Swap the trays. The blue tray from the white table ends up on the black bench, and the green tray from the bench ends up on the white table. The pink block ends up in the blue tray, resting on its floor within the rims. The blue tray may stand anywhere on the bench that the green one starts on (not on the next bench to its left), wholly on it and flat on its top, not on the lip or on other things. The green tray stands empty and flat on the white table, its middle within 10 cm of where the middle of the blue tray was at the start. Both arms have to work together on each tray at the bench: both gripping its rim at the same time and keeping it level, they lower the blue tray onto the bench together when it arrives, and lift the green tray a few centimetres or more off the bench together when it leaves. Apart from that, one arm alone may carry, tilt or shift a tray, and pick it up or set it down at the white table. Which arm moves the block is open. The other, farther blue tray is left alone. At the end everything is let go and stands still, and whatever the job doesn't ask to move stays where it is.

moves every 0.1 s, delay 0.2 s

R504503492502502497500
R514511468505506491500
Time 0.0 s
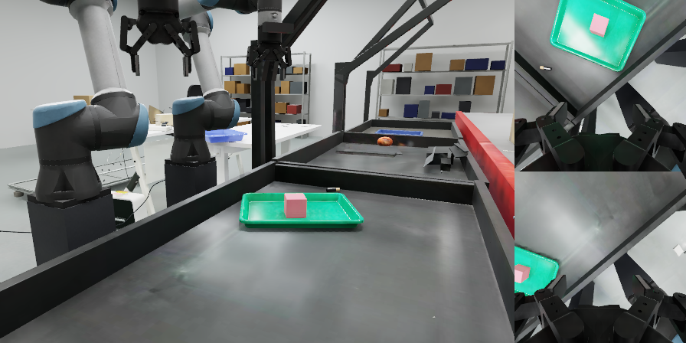C514 R453500426499600503407500464085 L510499538500600502406500466085

R523519435509511482500
R523525406509514474500
R512523392506515470500
R498519398502514473500
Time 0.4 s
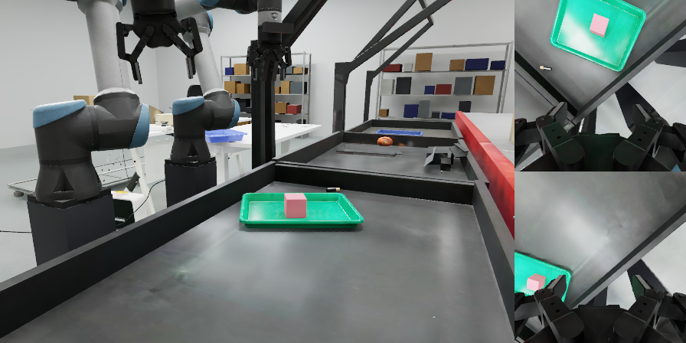C514 R459504407519598509405520475085 L510499538500600502406500466085

R492512428500510481500
R493507467500505491500
R498504493
R499503501
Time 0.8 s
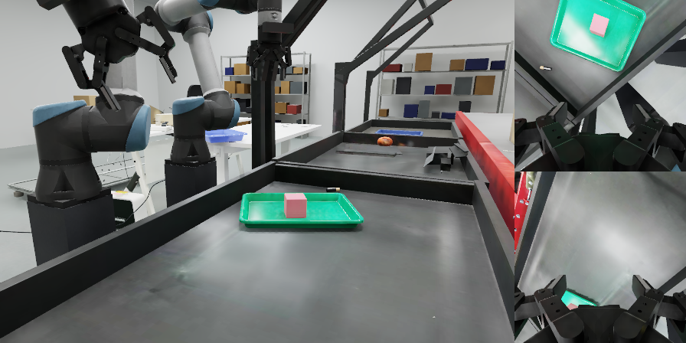C514 R458509379544590506411544488085 L510499538500600502406500466085

R500503502
R500502502
R500502502
hold
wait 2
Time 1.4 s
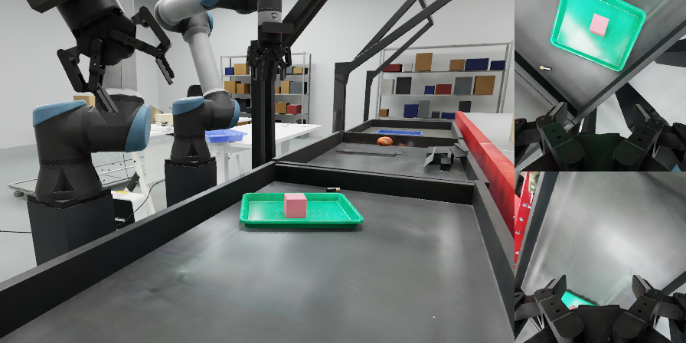C514 R458509379545589506412545488085 L510499538500600502406500466085

hold
L495495501500498500500
L490491503500497500500
L481482506500493500500
L476477508500491500500
L471469512500487499500
L469465516501486499500
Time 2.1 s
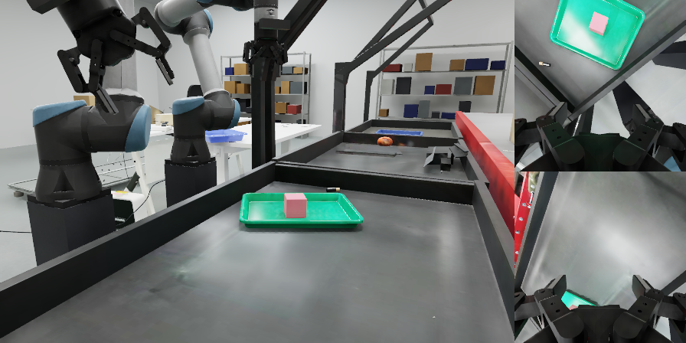C514 R458509379545589506412545488085 L505494540500600502409500459085

L469459523501483498500
L470457528501481498500
L475457533502479497500
L479458536503479497500
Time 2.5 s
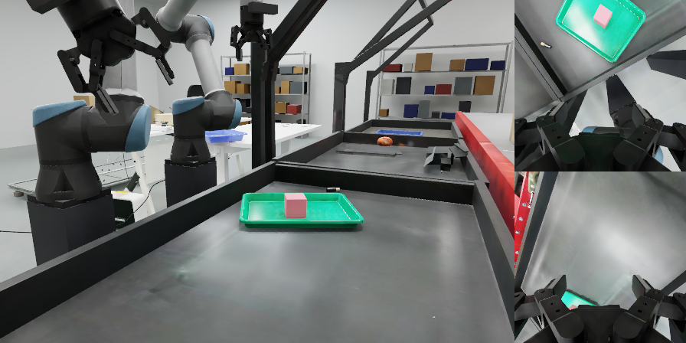C514 R458509379545589506412545488085 L494480548501600503419503442085

L484458540503480497500
L486459543503480496500
L489460546504481496500
L492461547504481497500
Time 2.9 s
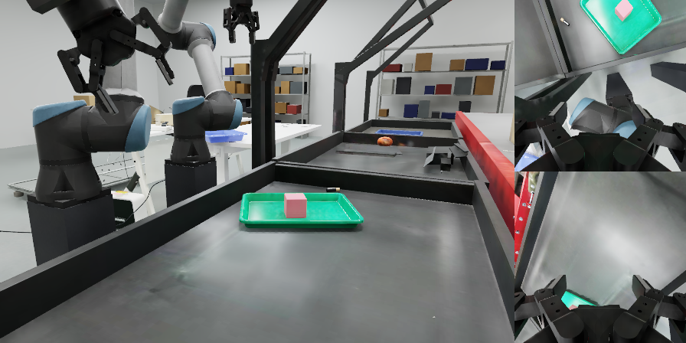C514 R458509379545589506412545488085 L488465561504600507436507423085

L494462550504482497500
L496463551504481498500
L496463553505482497500
L497464553505483498500
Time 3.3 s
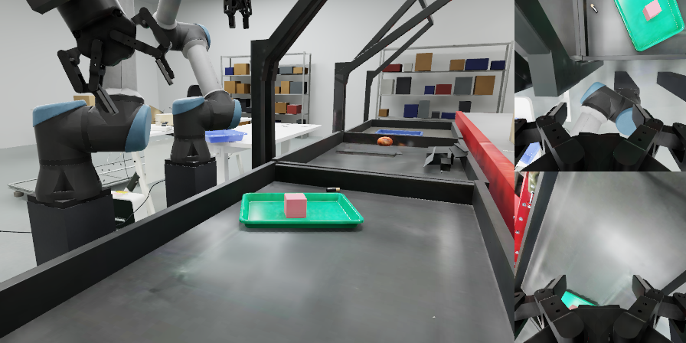C514 R458509379545589506412545488085 L485451579506599513456514411085

L497465553505485498500
L497466553505486499500
L496466553505488500500
L495467553505489500500
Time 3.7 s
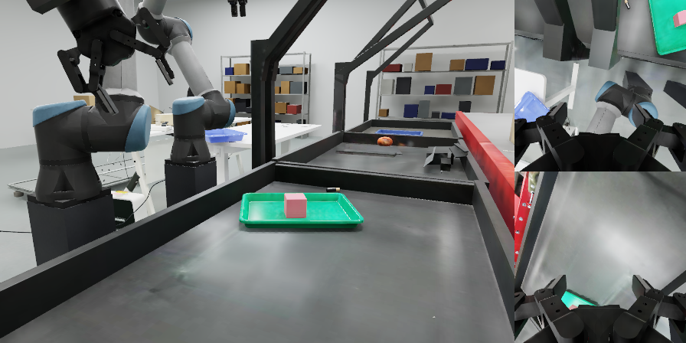C514 R458509379545589506412545488085 L485438598505598519475520405085

L494467552505490500500
L493467552504490499500
L491466552504491500500
L489466553503492500500
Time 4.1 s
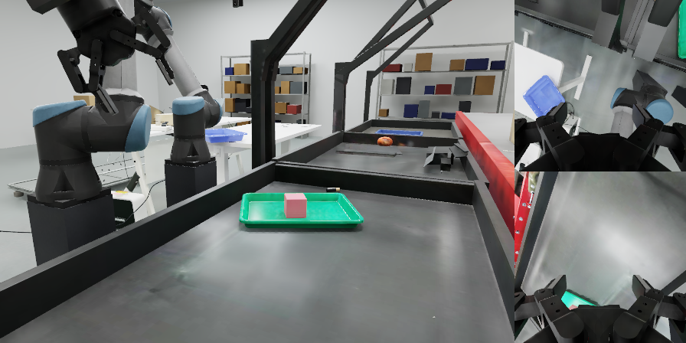C514 R458509379545589506412545488085 L483426616503597525488526404085

L487466552503494500500
L485466553503496500500
L482466551502497500500
L480465551
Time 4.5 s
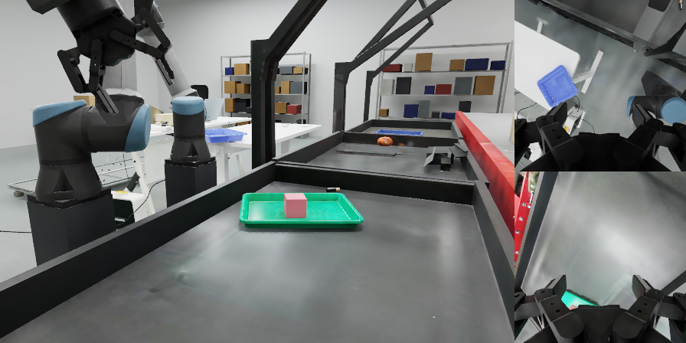C514 R458509379545589506412545488085 L478413635502596529496529404085

L479468546501499500500
L479470542
L482477532
L484481526500501500500
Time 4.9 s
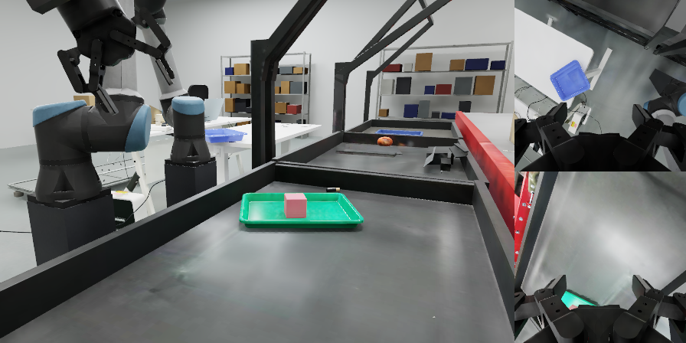C514 R458509379545589506412545488085 L471401652501595531497531405085

L491491513
L496497506
hold
hold
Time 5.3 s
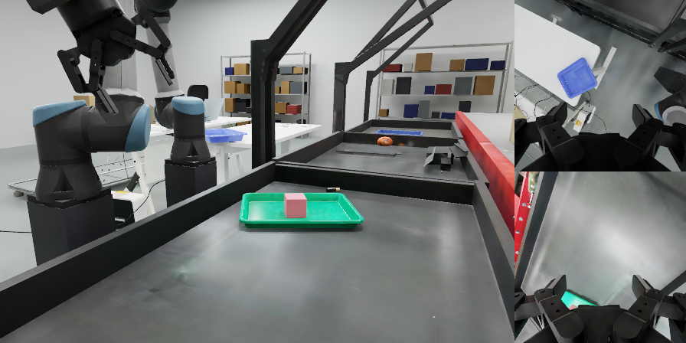C514 R458509379545589506412545488085 L467396658502595531496531405085

hold
L503503504499498500500
L509510515498492498500
L517521533496483495500
L523535554494474492500
L522550574492466490500
L515565591491460489500
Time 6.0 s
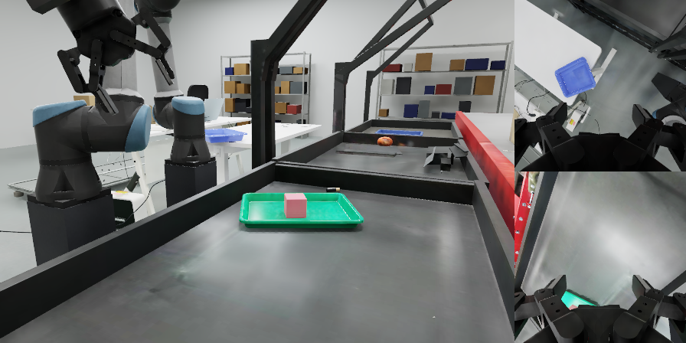C514 R458509379545589506412545488085 L472403668502596528514527405085

L500581604491454487500
L481595613490451486500
L481566574493467490500
L466573574493466490500
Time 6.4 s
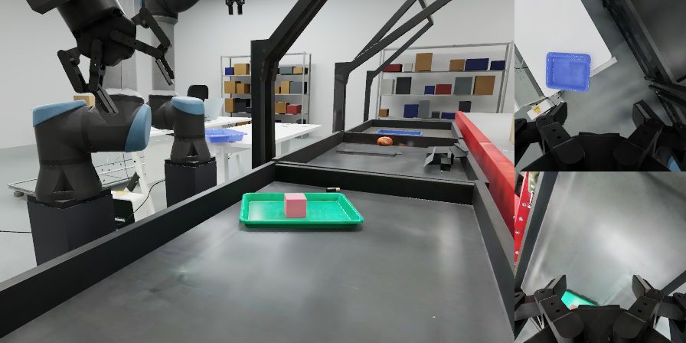C514 R458509379545589506412545488085 L475429703505598518565511425085

L449588577493461488500
L451580568493465490500
L441581558493466490500
L426590554493463489500
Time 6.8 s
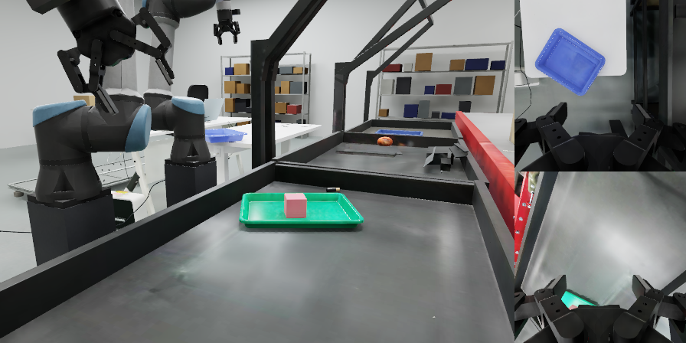C514 R458509379545589506412545488085 L459459731512599513592494462085

L432582547494467490500
L430578534495469490500
L426579525495469490500
L432571521495472491500
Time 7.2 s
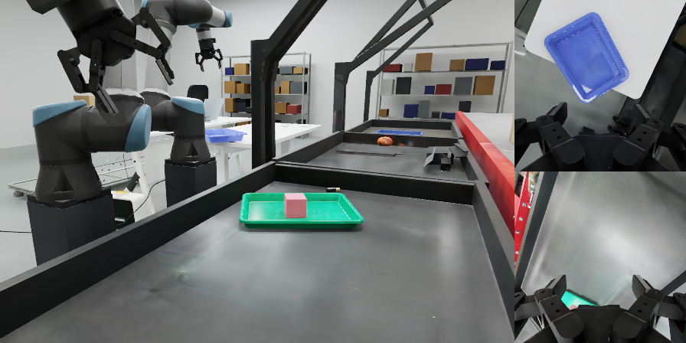C514 R458509379545589506412545488085 L439483746518598512598482496085

L440561511495476492500
L444556505496478493500
L435565503495475492500
L459540499497485495500
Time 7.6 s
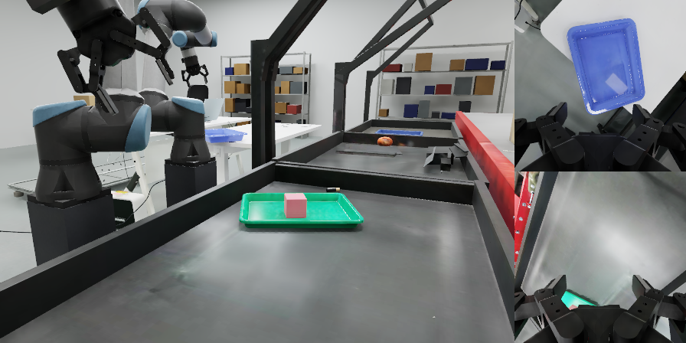C514 R458509379545589506412545488085 L413509753525596513590472533085

L482519499499493497500
L495507500
L500503500
hold
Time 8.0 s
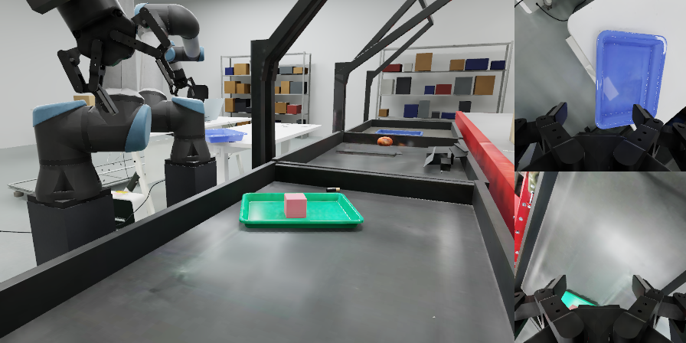C514 R458509379545589506412545488085 L403519753527595515584469545085

hold
L502513503
L509542511
L518578518
L525600518
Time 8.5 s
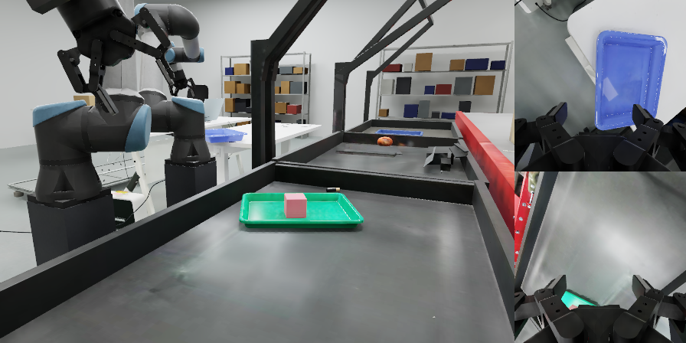C514 R458509379545589506412545488085 L404524754527595515583469545085

L526598512
L520571505
L511536501
L504511500
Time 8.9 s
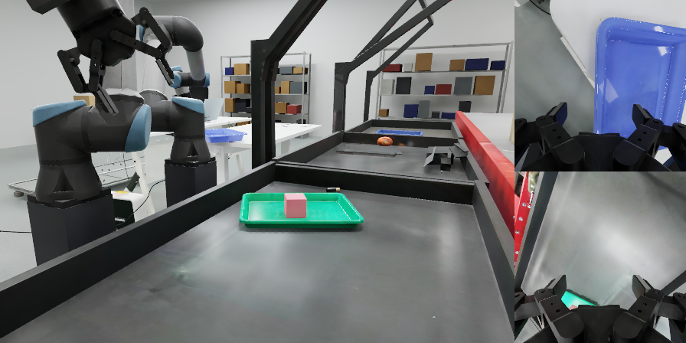C514 R458509379545589506412545488085 L412556759528595515583468546085

L502502500
L502502500
L502502500
L501502500
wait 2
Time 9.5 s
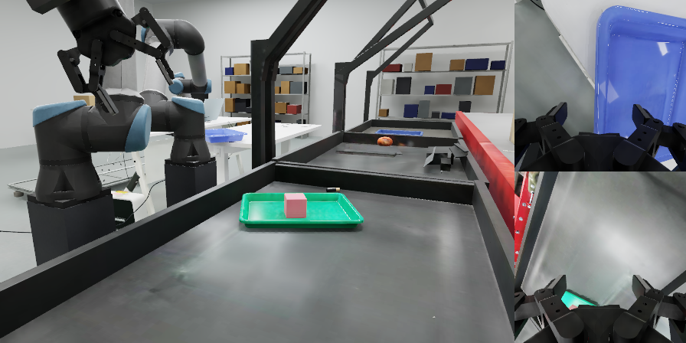C514 R458509379545589506412545488085 L413559759528595515583468546085

hold
L504505498499501500460
L507509495499501500460
L509513493500501500460
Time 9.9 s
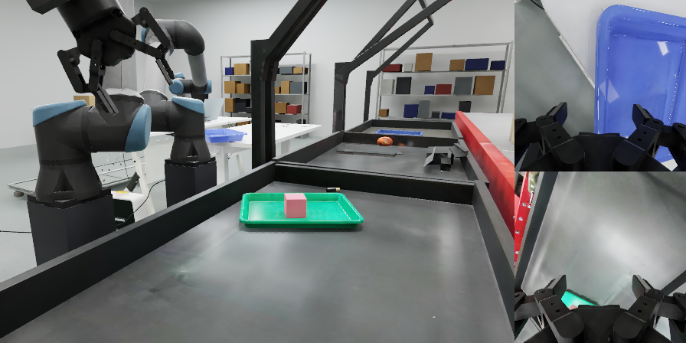C514 R458509379545589506412545488085 L413559759527595515583469545085

L508513493500500500470
L506509495500500500485
L506509496
L506512497
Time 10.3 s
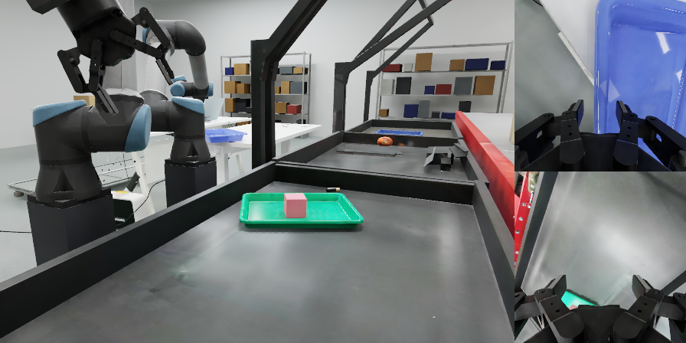C514 R458509379545589506412545488085 L416564757528595514584469545040

L505511498
L504508499
L503506498
L503505499
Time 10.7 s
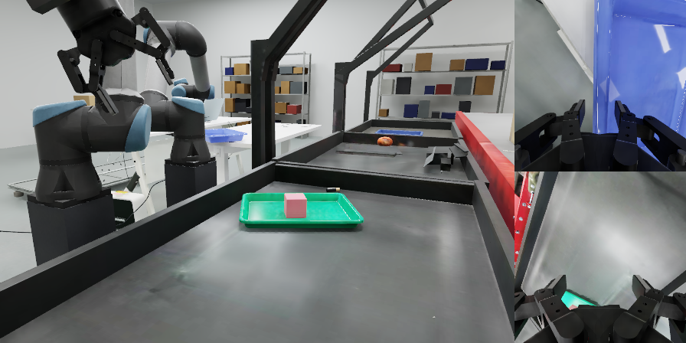C514 R458509379545589506412545488085 L418567756528595514584469545040

L501503499
hold
L500499500
L500499500501500500460
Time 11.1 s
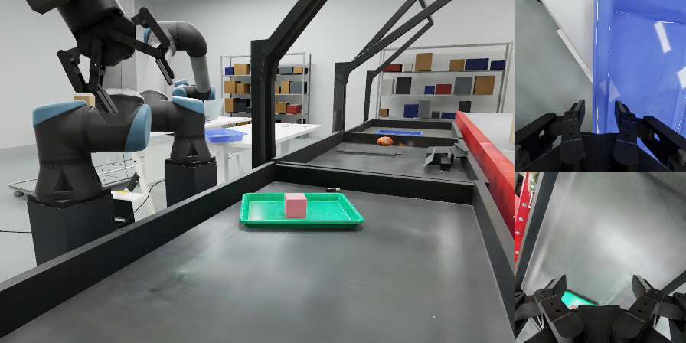C514 R458509379545589506412545488085 L418568755528595514584469545040

L499499500501500500460
L499499500501500500461
L500498501500500500475
L500498500500500500479
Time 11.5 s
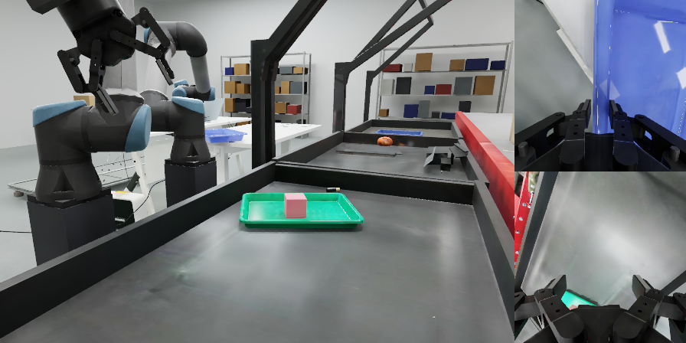C514 R458509379545589506412545488085 L418568755528595514584469545021

L499498500500500500479
L499499500500500500479
hold
hold
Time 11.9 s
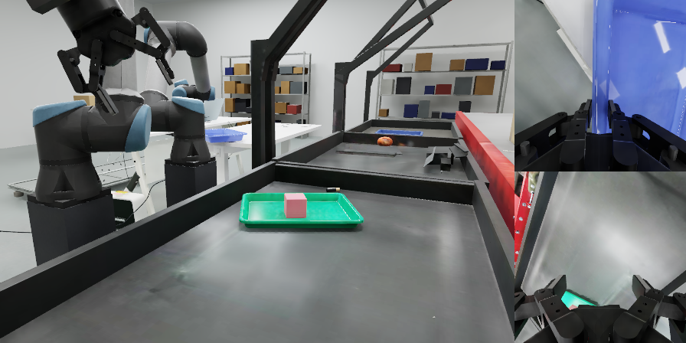C514 R458509379545589506412545488085 L418568755528595514584469545021

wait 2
L500497500
L500495500
L500490500
L500487501
L500483501
L500481501
L500480500
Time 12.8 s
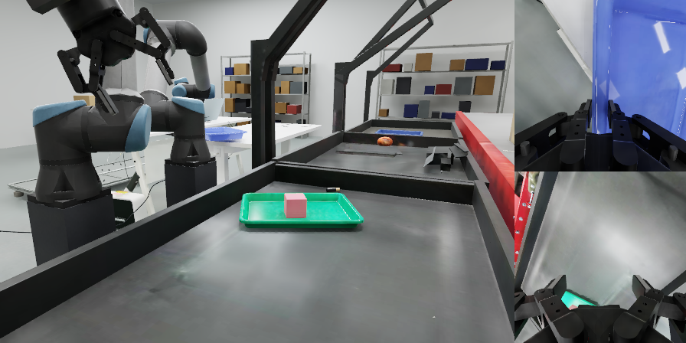C514 R458509379545589506412545488085 L418564755528595514584469545021

L500481501
L500485501
L500489501
L500494500
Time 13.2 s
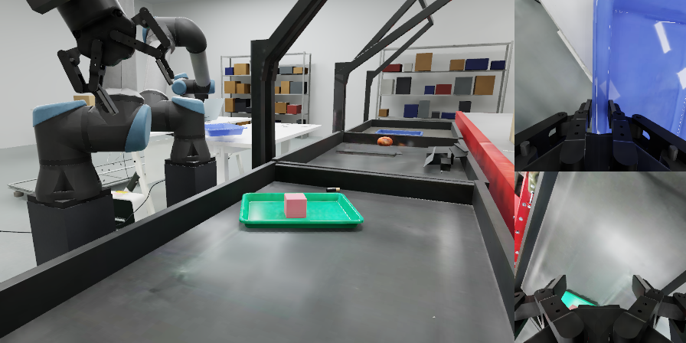C514 R458509379545589506412545488085 L418558755528595514584469545021

L500496500
L500498500
hold
hold
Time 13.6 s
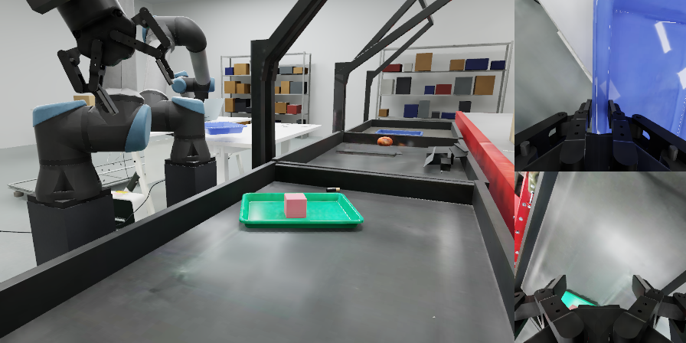C514 R458509379545589506412545488085 L418557755528595514584469545021

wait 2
L499496496
L498492492
L496484484500501500490
L494480478500502500490
L493472470500504500490
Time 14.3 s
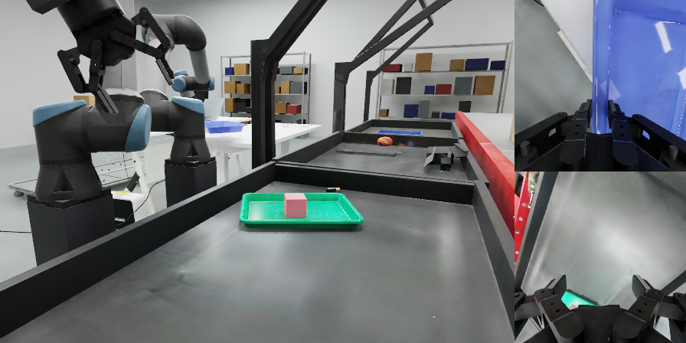C514 R458509379545589506412545488085 L418554753528595514584469545021

L492468466500504500490
L492461459500505500490
L491458456500505500490
L492456453500506500490
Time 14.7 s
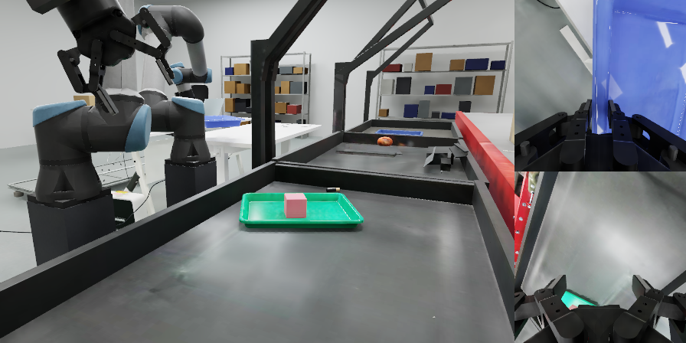C514 R458509379545589506412545488085 L415543742528595513586469541021

L493456453500506500490
L495456453500507500490
L495455453500508500490
L497456454500508500490
